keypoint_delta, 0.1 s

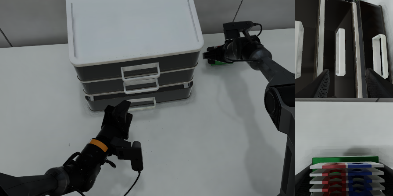R 255 924 554, -6 91 41, 99 2 12, 78. L -54 784 298, 41 30 86, 5 94 -35, 46. Camera 950, 0 92 39, 100 0 0

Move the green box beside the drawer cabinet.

R500503501512499503490497502 L500500500500496501500504498
